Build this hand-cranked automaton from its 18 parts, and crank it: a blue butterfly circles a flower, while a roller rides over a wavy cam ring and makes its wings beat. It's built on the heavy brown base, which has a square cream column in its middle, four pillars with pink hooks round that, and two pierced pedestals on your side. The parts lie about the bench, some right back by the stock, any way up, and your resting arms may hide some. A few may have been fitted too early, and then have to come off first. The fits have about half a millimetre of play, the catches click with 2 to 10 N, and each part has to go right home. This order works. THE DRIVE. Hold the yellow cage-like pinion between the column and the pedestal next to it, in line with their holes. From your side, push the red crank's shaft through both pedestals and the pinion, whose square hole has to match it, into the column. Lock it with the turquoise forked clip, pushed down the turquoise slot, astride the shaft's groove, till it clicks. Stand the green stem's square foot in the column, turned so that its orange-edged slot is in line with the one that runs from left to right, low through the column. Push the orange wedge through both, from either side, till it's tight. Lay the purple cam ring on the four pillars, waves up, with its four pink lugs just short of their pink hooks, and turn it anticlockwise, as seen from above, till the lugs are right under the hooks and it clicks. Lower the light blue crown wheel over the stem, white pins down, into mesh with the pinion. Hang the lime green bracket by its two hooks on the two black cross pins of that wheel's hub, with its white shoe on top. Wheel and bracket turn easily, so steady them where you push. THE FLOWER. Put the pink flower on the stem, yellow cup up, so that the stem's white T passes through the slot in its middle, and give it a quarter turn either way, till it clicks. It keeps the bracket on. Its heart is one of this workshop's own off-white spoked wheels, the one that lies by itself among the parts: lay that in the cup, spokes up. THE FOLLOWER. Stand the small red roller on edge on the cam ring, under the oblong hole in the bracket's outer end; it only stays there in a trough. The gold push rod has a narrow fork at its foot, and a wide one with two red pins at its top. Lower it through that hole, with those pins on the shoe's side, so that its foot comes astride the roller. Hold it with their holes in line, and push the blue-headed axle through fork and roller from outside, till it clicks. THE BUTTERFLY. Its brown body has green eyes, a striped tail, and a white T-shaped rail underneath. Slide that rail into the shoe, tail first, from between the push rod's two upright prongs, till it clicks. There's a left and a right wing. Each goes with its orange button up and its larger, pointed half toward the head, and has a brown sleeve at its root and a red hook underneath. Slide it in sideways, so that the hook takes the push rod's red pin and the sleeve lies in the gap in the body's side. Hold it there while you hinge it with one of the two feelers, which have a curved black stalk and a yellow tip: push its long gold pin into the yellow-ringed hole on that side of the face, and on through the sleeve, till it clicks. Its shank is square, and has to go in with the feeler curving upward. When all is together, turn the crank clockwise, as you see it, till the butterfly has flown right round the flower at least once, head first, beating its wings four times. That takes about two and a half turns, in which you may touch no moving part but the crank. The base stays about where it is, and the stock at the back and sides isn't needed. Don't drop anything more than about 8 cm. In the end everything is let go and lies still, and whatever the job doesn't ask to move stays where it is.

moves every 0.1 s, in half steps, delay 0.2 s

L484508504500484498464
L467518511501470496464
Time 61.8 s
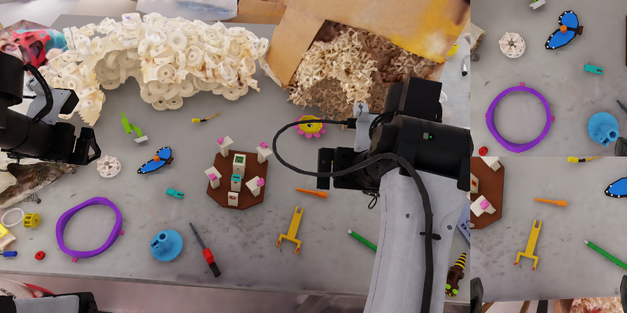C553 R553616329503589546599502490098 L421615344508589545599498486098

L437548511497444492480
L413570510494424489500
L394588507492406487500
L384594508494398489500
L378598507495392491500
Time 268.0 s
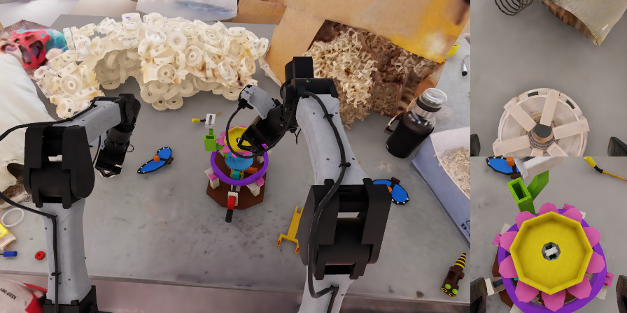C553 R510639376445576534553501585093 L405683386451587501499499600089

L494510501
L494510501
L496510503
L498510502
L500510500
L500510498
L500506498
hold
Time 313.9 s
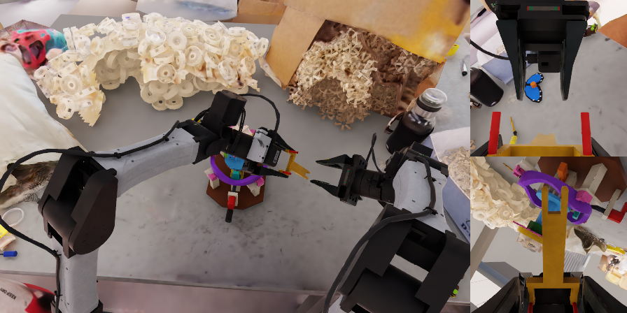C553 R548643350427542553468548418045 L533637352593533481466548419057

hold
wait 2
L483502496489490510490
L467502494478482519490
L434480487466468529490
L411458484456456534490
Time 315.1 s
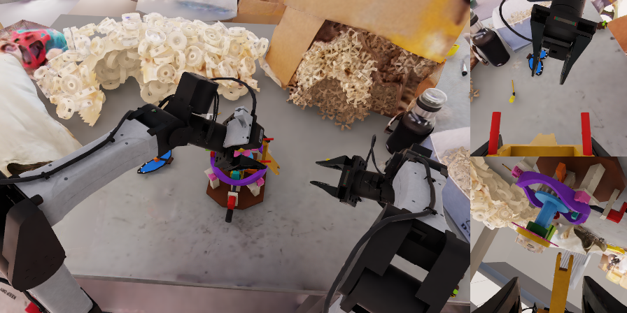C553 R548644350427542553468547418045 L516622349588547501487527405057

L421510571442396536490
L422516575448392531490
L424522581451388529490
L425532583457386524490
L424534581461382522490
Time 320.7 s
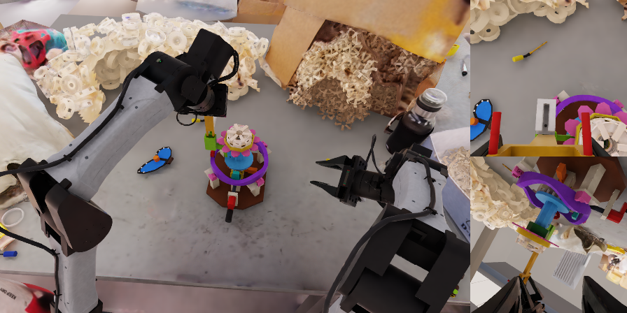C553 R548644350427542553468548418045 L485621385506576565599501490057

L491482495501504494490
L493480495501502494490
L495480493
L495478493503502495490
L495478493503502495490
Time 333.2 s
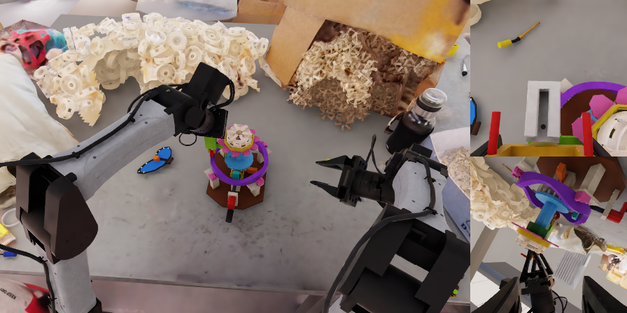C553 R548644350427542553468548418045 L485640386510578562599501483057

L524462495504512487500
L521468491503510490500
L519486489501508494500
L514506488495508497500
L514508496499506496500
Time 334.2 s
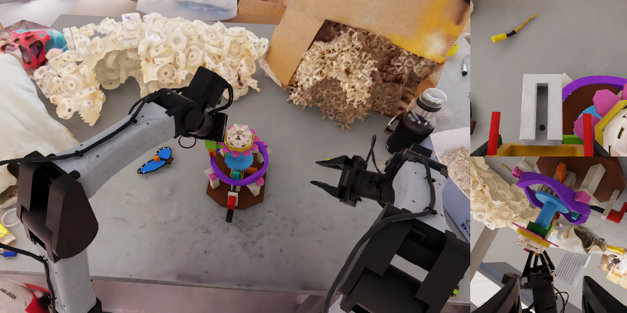C553 R548644350427542553468548418045 L485644386511579560598500481057

L499496496
L499496494
L499496494
L499496492
L499496492
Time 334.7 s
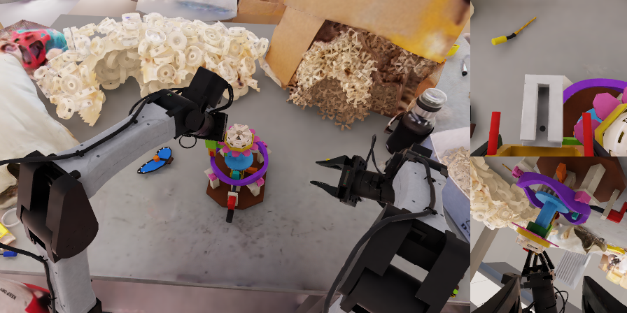C553 R548644350427542553468548418045 L485644386512579561598500481057

L499496492
L499496492
L499496492
L505476489502502500514
L510458484506502497510
L509444479506500497505
L511426478509500493500
L494406473513490492500
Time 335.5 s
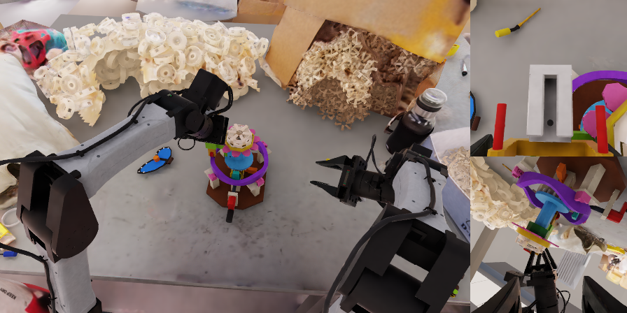C553 R548644350427542553468548418045 L484645385509581558598502482069

L483386466517484490500
L452388458526466486500
L425394454532452483500
L388432447534436485500
L372472447532428485500
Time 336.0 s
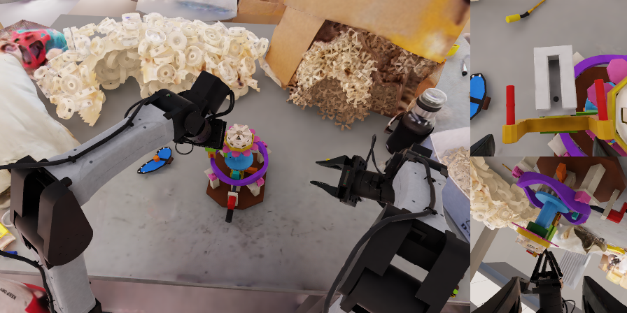C553 R548644350427542553468548418045 L479642377502582557599506489068

L363502446533424487500
L364508448535424489500
L370502449539426489500
L372498453541426490500
L373500455543428492500
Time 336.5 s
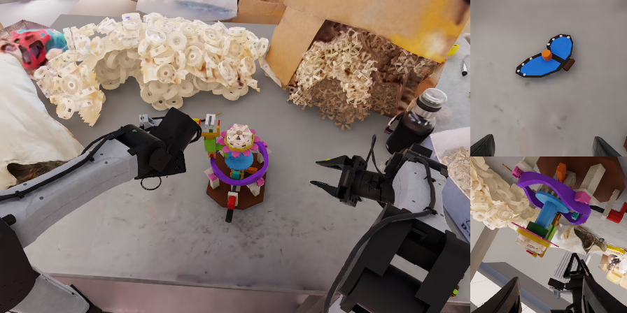C553 R548644350427542553468548418045 L450650361471578556594513530068

L373506455544430494500
L373512455544432498500
L375512457544434500500
L376512463545436502500
L376514467545438506500
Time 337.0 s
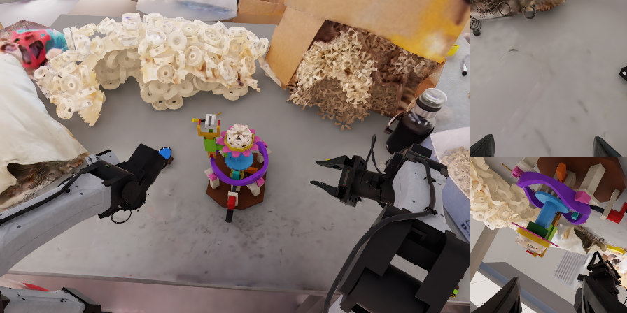C553 R548644350427542553468548418045 L421662346443570544571514569068

L373514471546440510500
L371516475544444514500
L367514476545446518500
L366512480545448522500
L374512481539452523500
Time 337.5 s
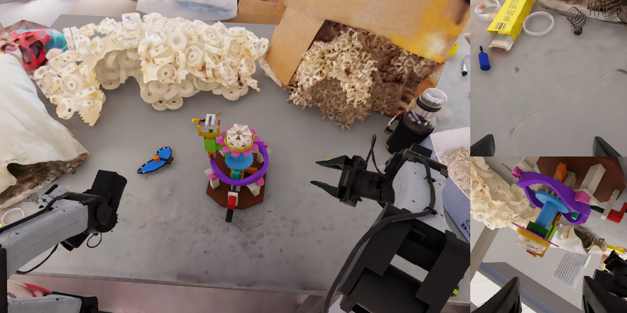C553 R548644350427542553468548418045 L392674330423560520534512593068

L383512484534456524500
L417506495527470517500
L442502504520480513500
L469486524520494511500
L482478533519500509500
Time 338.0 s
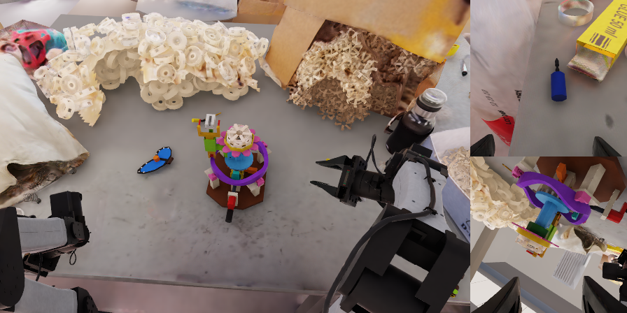C553 R548644350427542553468548418045 L370685315415553494499509600068

L487472534519502509500
L488472532517500508500
L490474532517500508500
L492474531517500508500
L492474529515500508500
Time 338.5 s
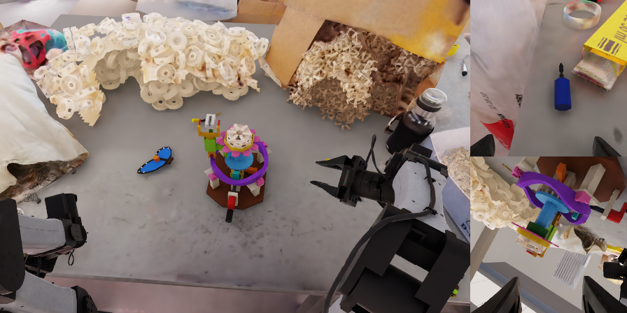C553 R548644350427542553468548418045 L368686315415552493497508600068

L491476525513500506500
L493480519511500505500
L497488510506500503500
L501496504
hold
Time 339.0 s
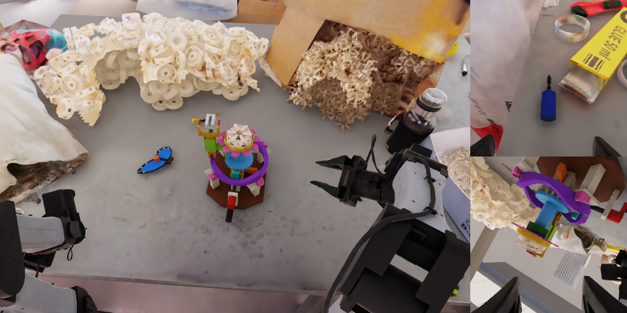C553 R548644350427542553468548418045 L367683318413550496496502600068

hold
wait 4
L487506512504506497495
L475512524508510497495
L477512525508510497495
L476522515501510496495
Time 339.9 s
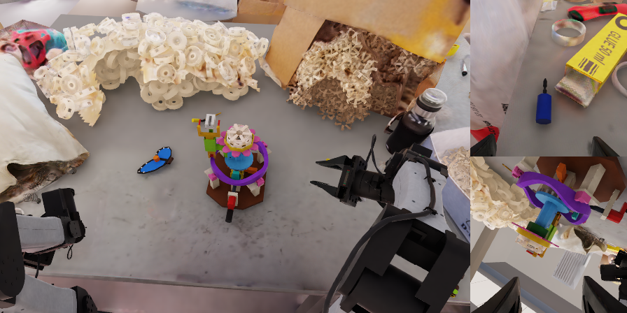C553 R548644350427542553468548418045 L367682319413549497497500600066

L477526507499510496495
L476528501497508496495
L484526498497508496495
L490522497497506496495
L493522493495504495495
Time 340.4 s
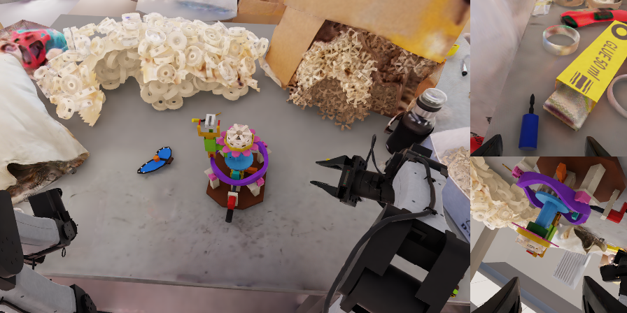C553 R548644350427542553468548418045 L360684322412548499498497600056

L494524487493502495495
L496526482493502493495
L496526482493500495495
L498524486493502495495
L503522490495502495495
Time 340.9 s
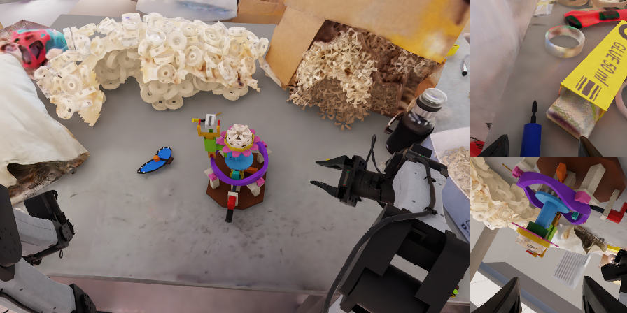C553 R548644350427542553468548418045 L358685321412548498497498600048

L505518491495504495495
L505516491497504494495
L505516491497504494500
L505516491495504495500
L505514493497504494500
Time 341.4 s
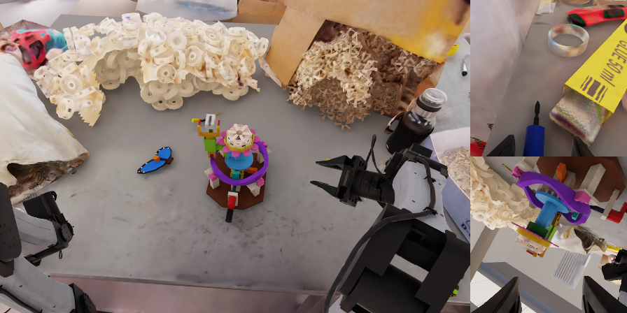C553 R548644350427542553468548418045 L357686320412548497496499600040

L504510497
L502506500
hold
hold
hold
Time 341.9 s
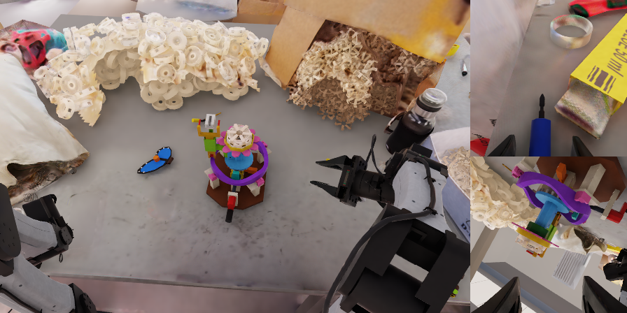C553 R548644350427542553468548418045 L358688319414550498498500600039

L500500498498498500491
L500500498498498500491
L500500498500498502482
L500498498500498502482
L500498498500498502484
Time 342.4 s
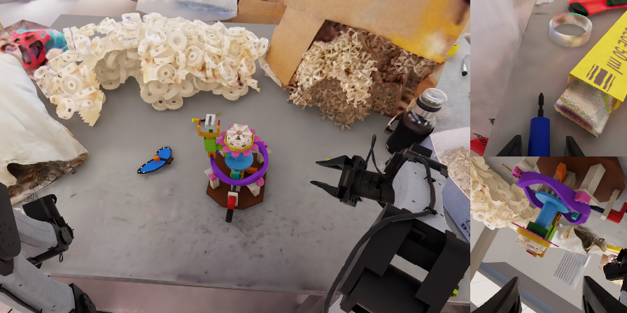C553 R548644350427542553468548418045 L358688319414551498498500600030

L498496500500498502488
L498496500500498502490
L498496500500498502495
L498496500500498502495
L498498500500500500495
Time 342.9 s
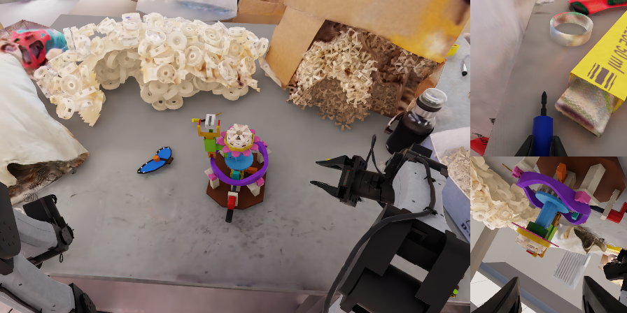C553 R548644350427542553468548418045 L358689319414551498498501600013

hold
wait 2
L505496493494500497490
L510494486487502492490
L517474490484506490490
L522454495482512486490
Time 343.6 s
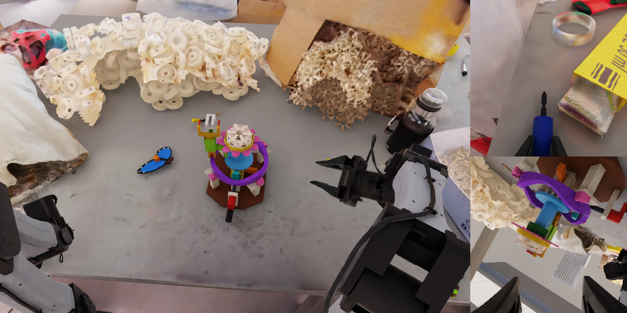C553 R548644350427542553468548418045 L358689318414551496497503600013

L538440515481530482490
L556442529476546475490
L585462545470570470490
L600480555463586467490
L616496563461602467490
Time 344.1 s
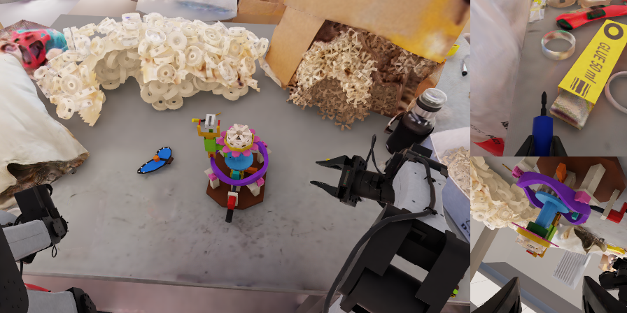C553 R548644350427542553468548418045 L363676321416555505510507599013

L620498568462608471490
L625496574469614478490
L628492577475618483490
L628486579482620488490
L629480583489622493490
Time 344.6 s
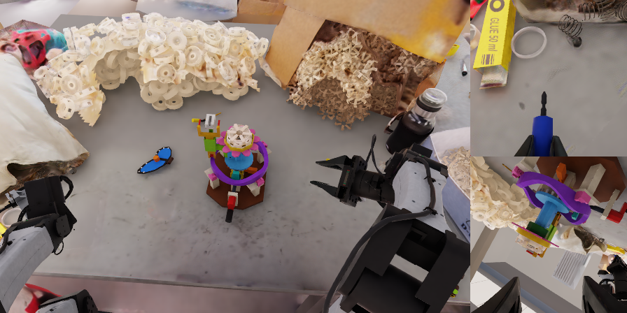C553 R548644350427542553468548418045 L382672333439570537566519573013

L631470589498624498490
L634464591506624501490
L635460588515624504490
L635458588521624507490
L635454586529624508490
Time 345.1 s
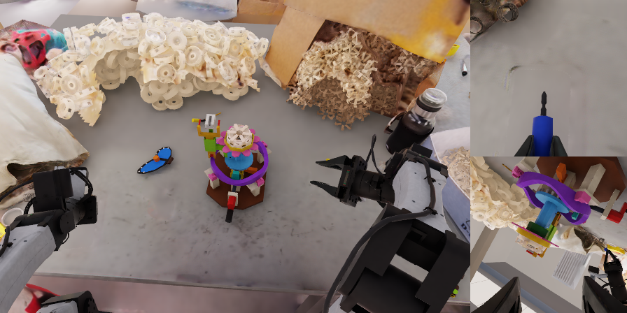C553 R548644350427542553468548418045 L402671344473576559596520518013

L637448588537626507490
L637444584545624508490
L638442582551624507490
L640440576557622504490
L639440572561620502490
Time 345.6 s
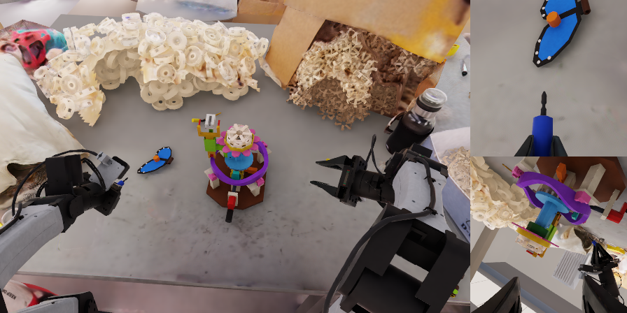C553 R548644350427542553468548418045 L422670357516573567585524454013

L636438566566616499490
L635440560570616496490
L633442556576610492490
L630446553577606489490
L619466546571594486490
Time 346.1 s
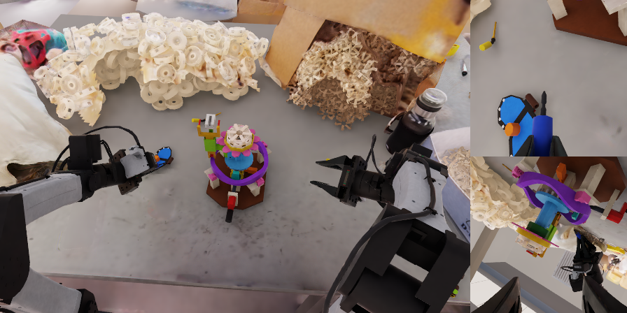C553 R548644350427542553468548418045 L446667373561556556535544417013

L609484542565582485490
L588500524546560486490
L572508510532542485490
L550498497520528487490
L535488493513518488490
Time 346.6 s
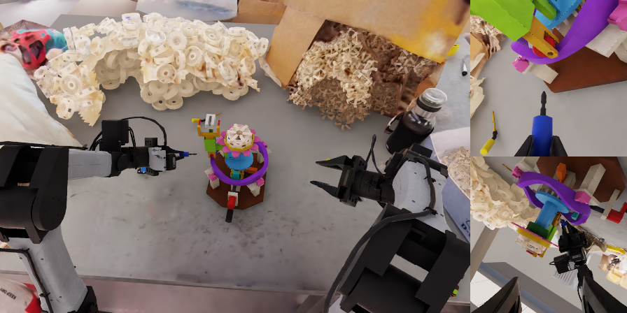C553 R548644350427542553468548418045 L465670384584540537500568426013

L523478493511514490490
L519478493509514491490
L517480492505512491490
L517480492505512491490
L515482492505512491490
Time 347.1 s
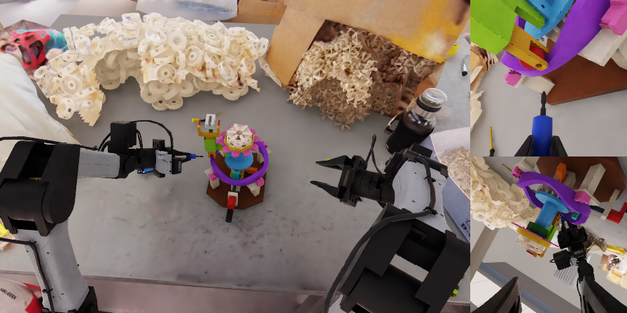C553 R548644350427542553468548418045 L468671384586538535497571429013

L515482490505512491490
L513484492505512491490
L509488493503508494490
L508492497501506496490
L504500497
hold
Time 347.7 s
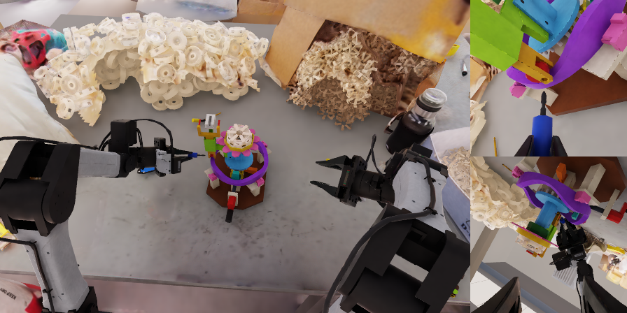C553 R548644350427542553468548418045 L470669383589534531497572431013

L498506498
L498504500
L498504500
L498504500
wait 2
L500502500
L504502499
L508502501500500500490
L512502500
L512502500500502500490
